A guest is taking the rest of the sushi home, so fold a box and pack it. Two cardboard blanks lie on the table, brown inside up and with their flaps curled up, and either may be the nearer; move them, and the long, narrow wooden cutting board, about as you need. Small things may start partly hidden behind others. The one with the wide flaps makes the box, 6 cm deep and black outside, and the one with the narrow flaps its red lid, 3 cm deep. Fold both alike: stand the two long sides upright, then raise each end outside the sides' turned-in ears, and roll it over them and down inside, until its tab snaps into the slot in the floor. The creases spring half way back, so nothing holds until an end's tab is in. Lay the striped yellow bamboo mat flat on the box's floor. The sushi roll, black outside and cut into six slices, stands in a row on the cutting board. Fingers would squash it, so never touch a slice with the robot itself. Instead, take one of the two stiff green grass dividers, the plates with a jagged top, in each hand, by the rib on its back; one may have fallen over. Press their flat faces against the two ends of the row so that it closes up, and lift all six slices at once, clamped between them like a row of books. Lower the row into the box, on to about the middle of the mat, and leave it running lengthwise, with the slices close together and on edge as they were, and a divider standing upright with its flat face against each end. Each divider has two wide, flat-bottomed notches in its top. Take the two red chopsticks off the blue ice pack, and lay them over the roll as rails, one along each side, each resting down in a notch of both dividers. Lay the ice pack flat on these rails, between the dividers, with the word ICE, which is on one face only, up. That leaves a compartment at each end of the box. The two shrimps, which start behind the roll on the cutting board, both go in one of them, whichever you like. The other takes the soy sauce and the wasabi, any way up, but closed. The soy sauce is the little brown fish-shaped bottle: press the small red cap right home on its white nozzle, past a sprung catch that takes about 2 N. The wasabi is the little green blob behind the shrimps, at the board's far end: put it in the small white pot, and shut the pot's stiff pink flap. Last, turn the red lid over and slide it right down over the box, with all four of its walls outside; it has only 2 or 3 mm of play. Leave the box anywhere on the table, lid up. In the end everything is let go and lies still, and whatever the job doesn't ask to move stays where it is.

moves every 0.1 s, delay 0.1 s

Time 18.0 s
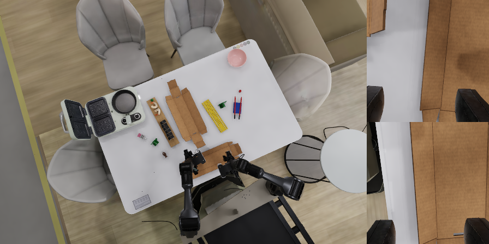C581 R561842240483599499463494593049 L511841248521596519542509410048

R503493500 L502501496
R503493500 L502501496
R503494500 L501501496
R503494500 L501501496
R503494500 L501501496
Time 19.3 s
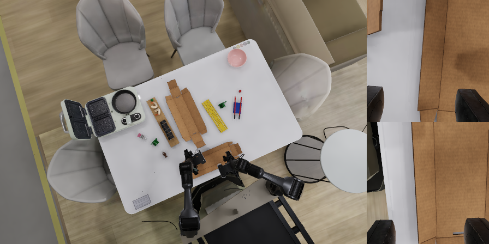C581 R561842240483599499462494592049 L511841248522596518541507409048

R501496501
R501497501
hold
hold
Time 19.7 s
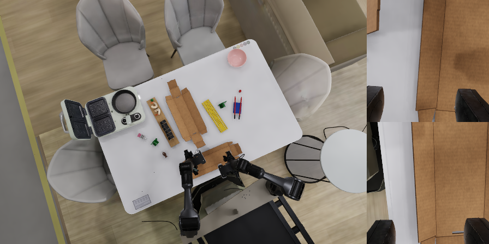C581 R561841240483598499462494592049 L511841247522596517541507409048

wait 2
R499514500500500499500 L499514500498500500500
R499528499499500497500 L498528500497500500500
R499540498498499496500 L497540500496500500500
R497547499498499496500 L496545501495500500500
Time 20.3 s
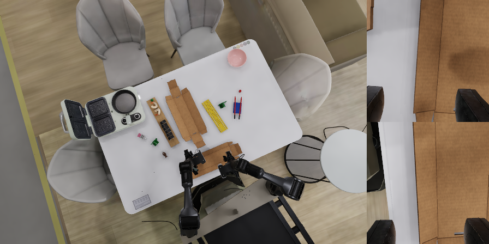C581 R561842239483599499461494592049 L512844247522596515540505409048

R497546499498499496500 L495543501496500500500
R497541499498499497500 L496536500497500500500
R498533499 L497528500
R499528499 L497522500499500500500
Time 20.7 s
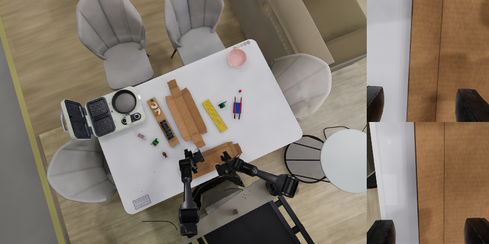C581 R561856239488599497460498592049 L511857247523597510539500408048

R499524498499501499500 L497519499
R500522498 L497517498
R500517498 L497513498
R501515498 L497511498
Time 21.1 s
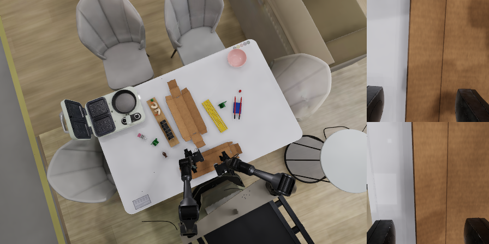C581 R560863239489599497459498591049 L511864248523597509539499408048

R501514498 L497510498
R501515498 L498511498
R501515498 L498511498
R502515498 L498511498
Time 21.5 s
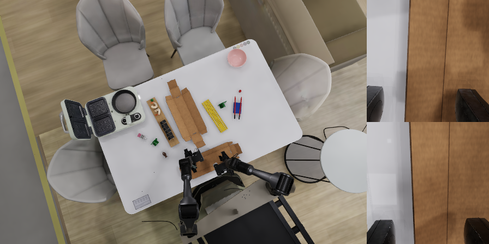C581 R560866239489599497459498591049 L511867248523597509539499408048

R502512497 L498509497
R502509497 L498506497
R502507497 L498504497
R502506498 L498503497
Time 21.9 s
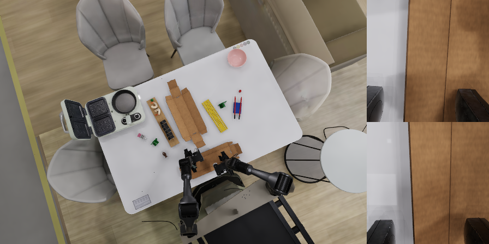C581 R560868239489599497459498591049 L511869248523597509539499408048

R502506498 L498503497
R501505498 L498502497
R501504498 L498502497
R501504498 L498502498
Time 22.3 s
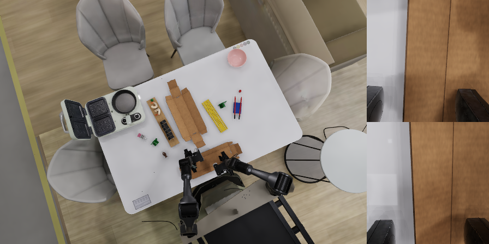C581 R560868239489599497460499591049 L511869248523597509539499408048

R501504499 L498501498
R501504499 L498501498
R501503499 L498501498
R501503498 L498502498
R501503498 L498501498
R501503499 L498501499
R501503499 L498501499
R502503499 L498501499
R501503498 L498501499
R501503498 L498501499
R501503499 L498501499
R501503499
R501503499
R501503498
R501503498
R501503499 L499502500
R502503499 L498502501
R501503499 L498502501
R501503498 L498502501499500501485
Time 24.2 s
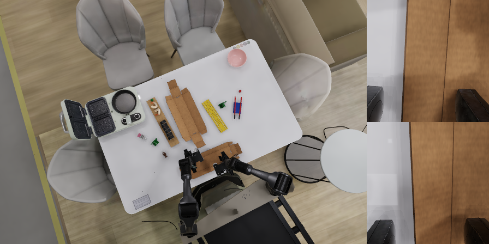C581 R560869239489599497460499591049 L511869247524597509539499408048

R501503498 L499502501499500501485
R501503499 L499502501500500501481
R501503499 L499501501500500501487
R501503499 L499501502500500501488
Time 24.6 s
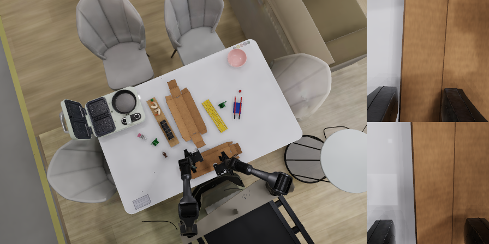C581 R560869239489599497460499591049 L511869247524597509539499408028

R501503499 L499501502500500501491
R501503499 L499501502500500501488
R501503498 L499501502500500501490
R501503498 L499500501500500501489
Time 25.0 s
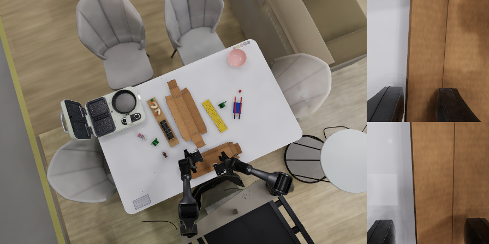C581 R560869239489599496460499592049 L511868247524597509540499408020

R501502499 L499500501500500501490
L500500500500500501490
L500500499500500501492
L501501497500500501493
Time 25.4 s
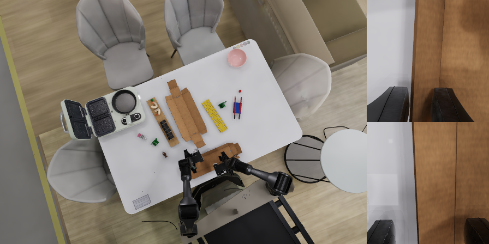C581 R560869239489599496460499592049 L511867247524597509540499408013

L502501495499500501495
L502502494
L503502493
L503502491499500501491
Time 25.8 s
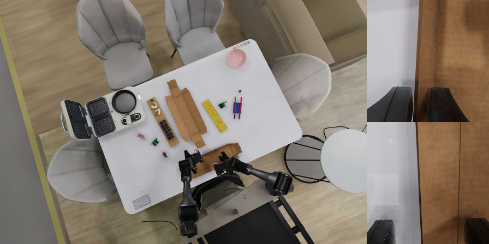C581 R560869239490599496460499592049 L511866246524597510540499408009

L504503490499500501492
L503504492506500504500
L503505494513500507500
L503505494518501509500
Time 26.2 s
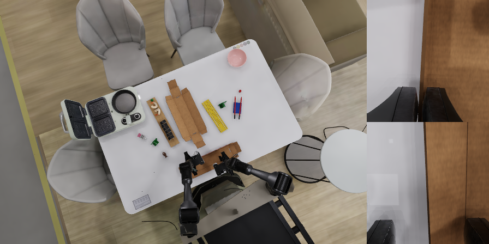C581 R560869239490599496460499592049 L511865244523597513541503409002

L504505494520501510500
L504505495520501510498
L503506495520501510498
L503505497513501507498
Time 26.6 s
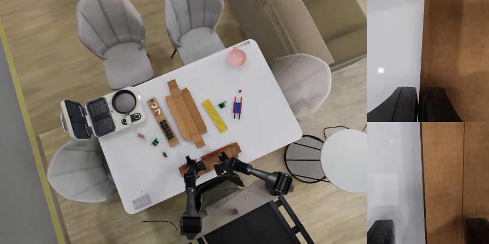C581 R560869239490599496460499592049 L512866242511592538539531413002

L503505499506501504498
L502505499
L502505500
L502505500
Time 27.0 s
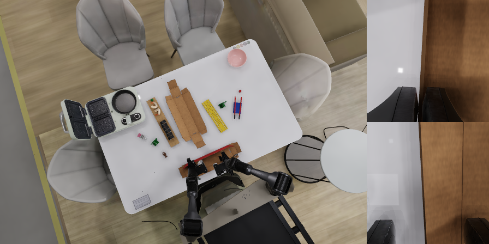C581 R560869239490599496460499592049 L512866242508589545538539416002

L502505500
L502505500
L502505500
L501504500
L501504500
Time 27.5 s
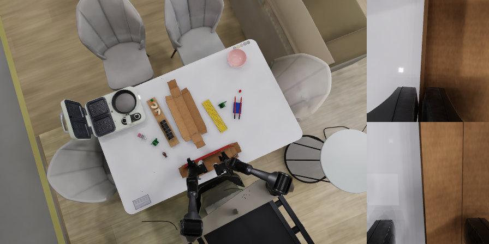C581 R560869239490599496460499592049 L512866242507589546538540416002

L501504500
L501504500
L501504500
R500500502500500500486 L501504500
R499501503500500500486 L501504500
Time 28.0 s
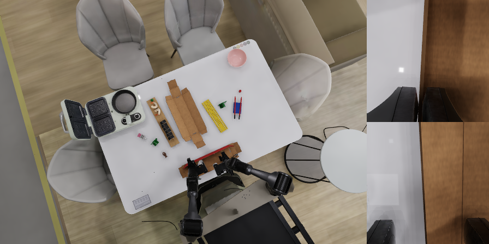C581 R560869239490599496460499592046 L512866242507589546538540416002

R499501504500500500476 L501504500
R499501505500499499482 L501503500
R499499503500499499485 L501503500
R500498502499499499491 L501503500
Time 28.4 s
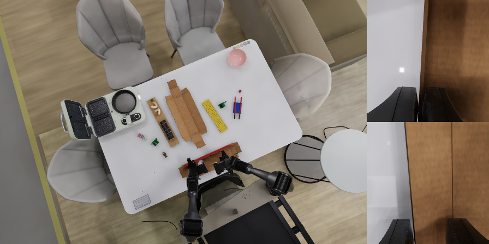C581 R560869240488599497461498592022 L512866242507589546538540416002

R499497501499500499488 L501504499
R500497501499500499489 L501504499
R499496503500501499489 L501503499
R499496504500501499491 L501503499
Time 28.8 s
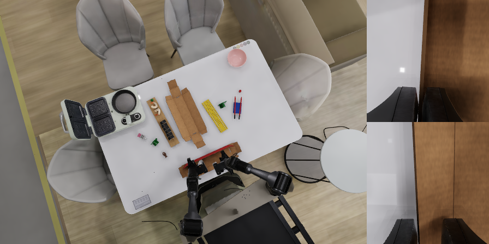C581 R560868240489599496459499591015 L512866242507588546538540417002

R498496505500501499485 L501503499
R498496506500501500486 L501503499
R497496507500501500488 L501503499
R496497509500501500489 L501503499
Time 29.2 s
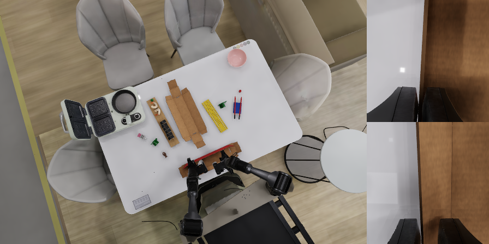C581 R559867241490599496459500591011 L512866242507588546538540417002

R496497511500501500490 L501503499
R495497512499501500490 L501503499
R495498512494500499491 L501503499
R495498513490500497491 L501503499
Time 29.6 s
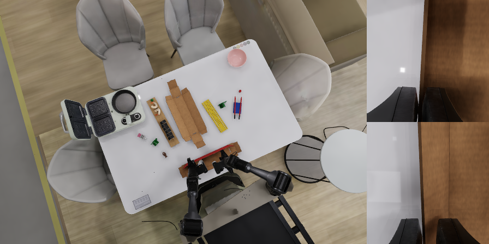C581 R559866241492599493459503591009 L512866242507588546538541417002

R494499513486499496491 L501503498
R495500513484499495492 L501503498
R495500511490499498492 L501503498
R496501510496499500492 L501503498
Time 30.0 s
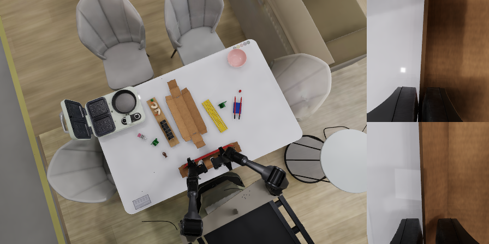C581 R559866242498598478459519589008 L512866242507588546538541417002

R496502509 L501503498
R496502509 L501503498
R496502509 L501503498
R496502509 L501503498
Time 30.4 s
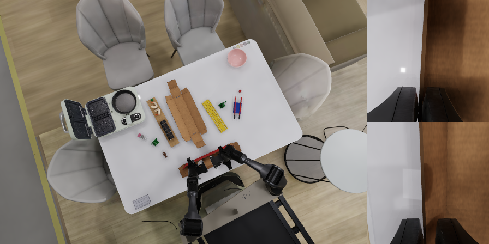C581 R559866243500596473460525588008 L512866242507588546538541417002

R496502508 L501503498
R496502508 L501503498
R496503508 L501503498
R496502509 L501503498
R496502508 L501503498
R496503508 L501503498
R496503508 L501503498
R496502510509500505514 L501503498
R495502511516500508500 L501503498
R494502512522500510508 L501503498
R496497511524499511500 L501503498
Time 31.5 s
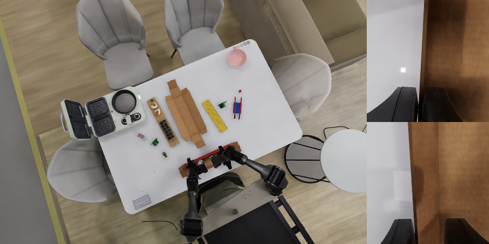C581 R558867244496598481459516590020 L512866242507588547538541417002

R495494512524500511510 L501503498
R494493514524499511510 L501503498
R493491514522499511519 L501503498
R493489515521499510514 L501503498
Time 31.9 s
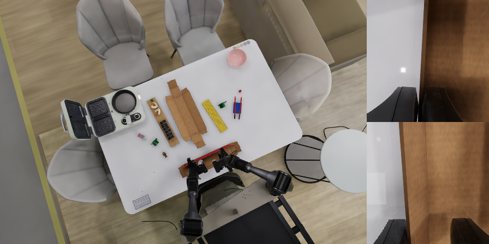C581 R558867246487599505458490590032 L512866242507588547538541417002

R492488515520499510520 L501503498
R491487514520499510514 L501503498
R490488513515499508516 L501503498
R490488512510498507510 L501503498
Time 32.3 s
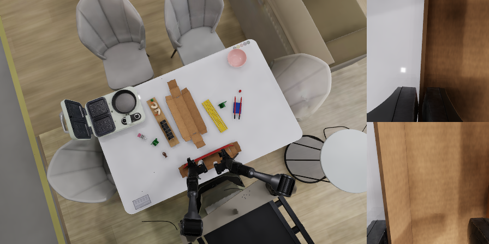C581 R558866249481596521460472587054 L512866242507588547538541417002

R489488512506497505515 L501503498
R489488511505497504510 L501503498
R489487512505497504515 L501503498
R489487514504497504510 L501503498
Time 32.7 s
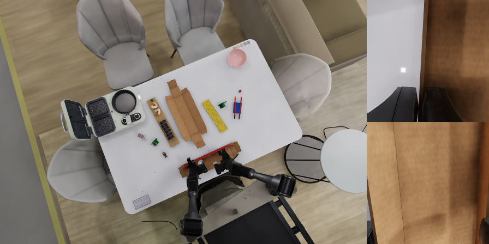C581 R557866250478594527462467586075 L512866242507588547538541417002

R490490513501497502506 L501503498
R491493512497497500500 L501503498
R491495512494498499500 L501503498
R491496512493498498500 L501503498
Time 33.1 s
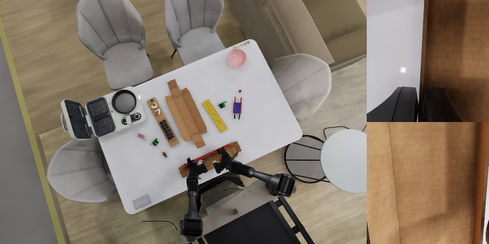C581 R556865251479595524460469586082 L512866242507588547538541417002

R491497511492498498500 L501503498
R491501510492499498500 L501503497
R492506508492499497500 L501503497
R493510507493499497500 L502503497
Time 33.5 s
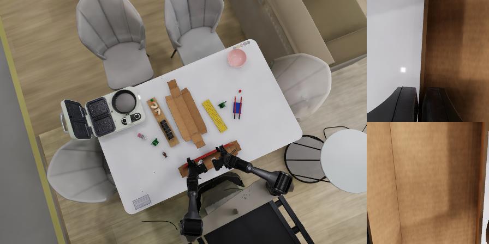C581 R556864252484598512459483589082 L512866243507588547539541418002

R493513506493499497500 L502503497
R494516505493499496500 L502503497498502501498
R494519505493499496500 L502503497498502501498
R495523504493499495500 L502503496498502501498
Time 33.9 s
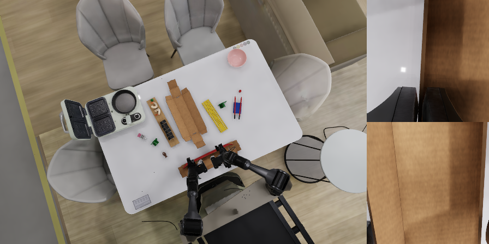C581 R555864252489599504459492591082 L512866243506588547540541418002

R495524503494499496500 L502503496498503501498
R499515500496499497500 L503503496498503501498
R502510497497499498500 L503503496498503501498
R503507497498499498500 L503503496498503501498
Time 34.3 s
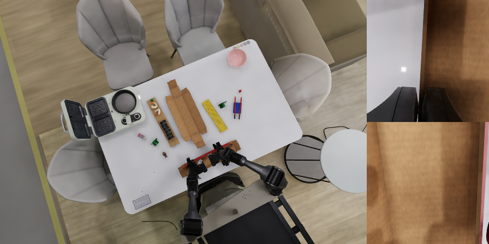C581 R553868254491600500458497591083 L512866243506588547540541418002

R503507496498499498500 L503503496498503501498
R503507496498499498500 L503503496498503501498
R503507496498499498500 L503503496498503501498
R503507497498499498500 L502503496498503501498
R503507497498499498500 L502503496498503501498
R503507497 L503503496498503501498
R503507497 L502503496498503501498
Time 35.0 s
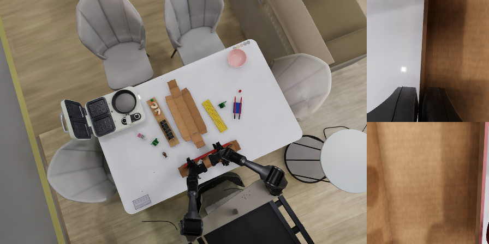C581 R553869254491600499458497591083 L512866243506588547540541418002

R503506497 L502503496498503501498
R503506497 L502503496498503501498
R503506496 L502503496498503501498
R503506497 L502503496498503501498
R503506497 L502503496498503501498
R504506497 L503503496498503501498
R503506497 L502503496498503501498
R503506497 L502503496498503501498
R503506496 L502503496498503501498
R503506496 L502503496498503501498
R504506497498500498495 L503503496498503501498
R504506497498500498495 L503503496498503501498
R504506496498500497495 L502503496498503501498
R504506496498500497495 L502503496498503501498
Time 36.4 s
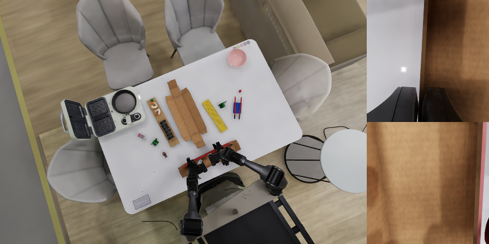C581 R553869254490600500458496591080 L512866243506588547540541418002

R504506497498500498495 L502503496498503501498
R504506496498500498495 L502503496498503501498
R504506496498500497495 L502503496498503501498
R504506495498500497495 L502503496498503501498
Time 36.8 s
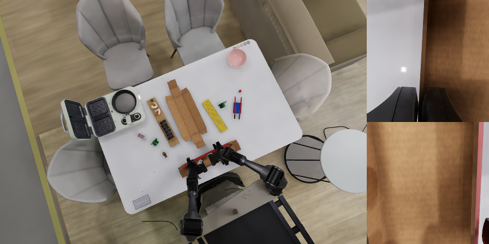C581 R553869255490599500458496591076 L512866243506588547540541418002

R505506495498500497495 L502503496498503501498
R505506495498500497495 L502503496498503501498
R505506495498500497495 L503503496498503501498
R504506495498500497508 L502503496498503501498
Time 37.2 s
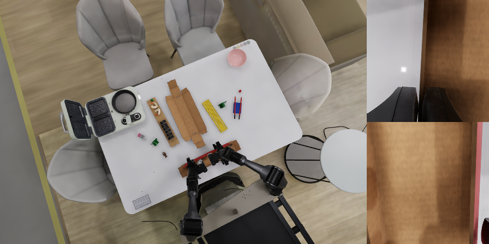C581 R552869255490599500458496591075 L512866243506588547540541418002

R504506495498500497500 L502503496498503501498
R505506495498500497500 L502503496498503501498
R505506495498500497500 L502503496498503501498
R505506495498500497500 L502503496498503501498
R504506495498500497500 L502503496498503501498
R504506495498500497500 L502503496498503501498
R505506495498500497500 L502503496498503501498
R505506495498500497500 L502503496498503501498
R504506495498500497500 L502503496498503501498
R505506495498500497500 L502503496498503501498
R505506495498500497500 L502503496498503501498
R504506495498500497500 L502503496498503501498
R505506495498500497500 L502502497492503498498
R505506495498500497500 L502501498487502496498
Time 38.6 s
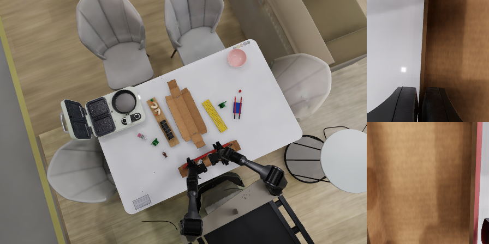C581 R552869255490599500458496591075 L512866243507588547540541418002

R505506495498500497500 L501501499483502494498
R505506495498500497500 L501501500481502493498
R505506494498500497500 L501501499481502492498
R505506494498500497508 L502501499481502492498
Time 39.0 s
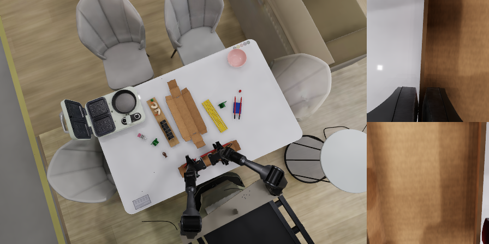C581 R552869255490599500458496591077 L511866244512594533542525413002

R505506494498500497500 L502501498480501491498
R505506494498500497500 L502501498480501491498
R505506494498500497508 L503501496486501493514
R505506494498500497500 L503501496492501496514
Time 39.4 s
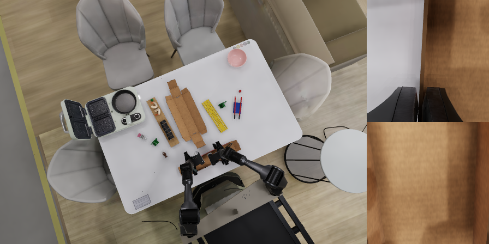C581 R552869255489599500458495591078 L511866245520597514542504410004

R505506493498500497500 L503500496496500497510
R505506494498500497500 L502489500500498498500
R505506494498500497500 L502487501500497498500
R505506494498500497500 L502487501500497498500
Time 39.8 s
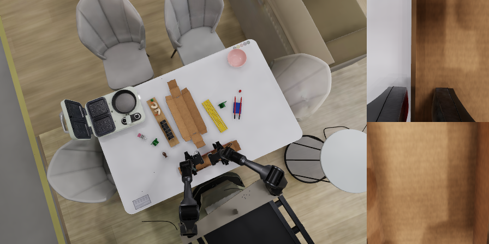C581 R552869255489599500458496591078 L511869243522597508540499408015

R505506494498500497500 L501475500501497500523
R505506494498500497500 L501463500501496501523
R505506494498499497500 L495463493501496501525
R505506494498499497500 L489463490503495500515
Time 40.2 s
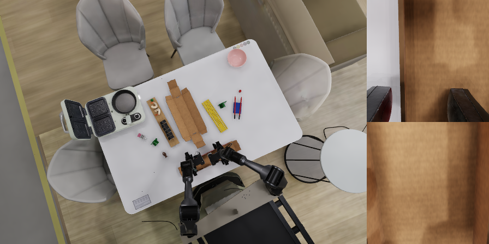C581 R552869255489599500458496591078 L511868241520598505538497408041

R505505494498500497500 L483470485504495499520
R505505494498500497500 L480478480503496499513
R505506494498500497500 L478481478503496499519
R505506494498499497500 L480482480503496499514
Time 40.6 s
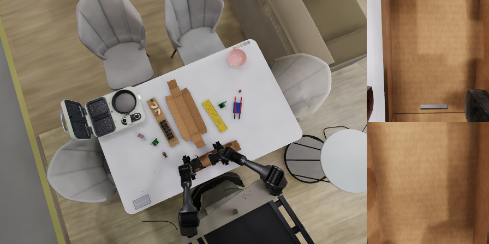C581 R552869255489599500458496591078 L508864237519598505539497408063

R505505495498500497500 L486483485503496498507
R505505496498501497500 L490491484501497498508
R505505496498501497500 L492496486500496498507
R505505496498501497500 L493496491501496498500
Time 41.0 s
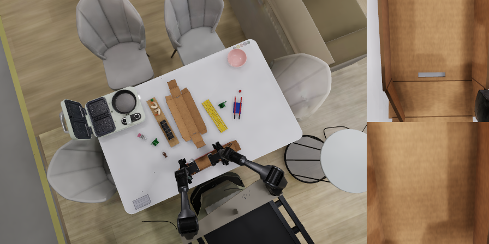C581 R552869255490599500456496590079 L503862231518598507538499408081

R505505496498501497500 L494499495501496498500
R505505496498501497500 L495502497501496498500
R505505496498501497500 L495504498501496498500
R505505496498501497500 L494507498501496499500
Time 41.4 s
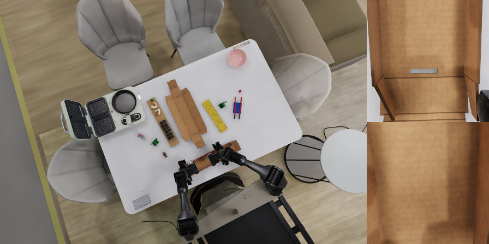C581 R552869255490599500456496590079 L503862229519598507538499408082

R505505496498501497500 L494509498500496499500
R505505496498501497500 L494512497500496499500
R505505496498501497500 L494512497500496500500
R505505496498501497500 L494512498500496500500
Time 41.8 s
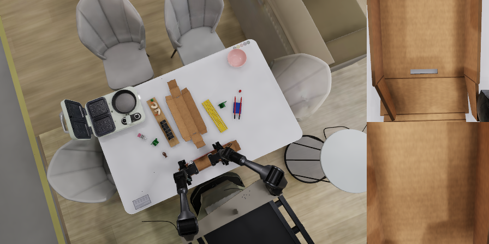C581 R552869255490599500456496590079 L503862229520598508538499408082

R505505496498501497500 L494512497499496500500
R505505496498501497500 L494512498499496500500
R505505496498501497500 L494512498499496500500
R504505496498501497500 L494512497499496500500
R504505496498501497500 L494512498499496500500
R505505496498501497500 L494512498499496500500
R505505496498501497500 L494512498499496500500
R505505496498501497500 L494512498499496500500
R505505496498501497500 L494512497499496500500
R505505496498501497500 L494512497499496500500
R505505496498501497500 L494512498499496500500
R505505496498501497500 L494512498499496500500
R505505496498501497500 L494512498499496500500
R505505496498501497500 L494512498499496500500
R505505496498501497500 L494512498499496500500
R505505496498501497500 L494512498499496500500
R505505496498501497500 L494512498499496500500
R505505496498501497500 L494512497499496500500
R505505496498501497500 L494512498499496500500
R505505496498501497500 L494512498499496500500
R505505496498501497500 L494512497499496500500
R505505496498501497500 L494512498499496500500
R505505496498501497500 L494512498499496500500
R505505496498501497500 L494512498499496500500
R505505496498501497500 L494512498499496500500
R505505496498501497500 L494512498499496500500
R505505496498501497500 L494512497499496500500
R505505496498501497500 L494512497499496500500
R505505496498501497500 L494512498499496500500
R505505496498501497500 L494512498499496500500
R505505496498501497500 L494512497499496500500
R505505496498501497500 L494512497499496500500
R505505496498501497500 L494512498499496500500
R505505496498501497500 L494512498499496500500
R505505496498501497500 L494512497499496500500
R505505496498501497500 L494512497499496500500
R505505496498501497500 L494512498499496500500
R505505496498501497500 L494512498499496500500
R505505496498501497500 L494512497499496500500
R505505496498501497500 L494512497499496500500
R505505496498501497500 L494512498499496500500
R505505496498501497500 L494512497499496500500
R505505496498501497500 L494513497499496500500
R504505496498501497500 L493513497499496500500
R504505496498501497500 L493514497499496500500
R505505496498501497500 L493514497499496500500
R505505496498501497500 L493515497499496500500
R505505496498501497500 L493515497499496500500
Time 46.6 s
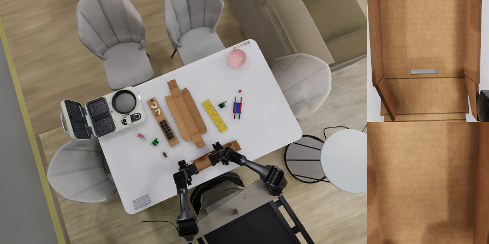C581 R552869255490599500456496590079 L503862229520598508538500408082

R505505496498501497500 L493514497499496500500
R505505496498501497500 L493513497499495500500
R505505496498501497500 L494513497499495500500
R505505496498501497500 L494512498499495500500
R505505496498501497500 L494512498499496500500
R505505496498501497500 L494512497499496500500
R505505496498501497500 L494512497499496500500
R505505496498501497500 L494512498499495500500
R505505496498501497500 L494512498499495500500
R505505496498501497500 L494512497499496500500
R505505496498501497500 L494512497499496500500
R505505496498501497500 L494512497499496500500
R505505496498501497500 L494512498499496500500
R505505496498501497500 L494512498499496500500
R505505496498501497500 L494512497499495500500
R505505496498501497500 L494512497499495500500
R505505496498501497500 L494512497499496500500
R505505496498501497500 L494512498499496500500
R505505496498501497500 L494512498499496500500
R505505496498501497500 L494512498499496500500
R505505496498501497500 L494512497499495500500
R505505496498501497500 L494512497499496500500
R505505496498501497500 L494512498499496500500
R505505496498501497500 L494513497499496500500
R505505496498501497500 L493513497499495500500
R505505496498501497500 L493514497499496500500
R505505496498501497500 L493514497499496500500
R505505496498501497500 L493515497499496500500
R505505496498501497500 L492515497499496501500
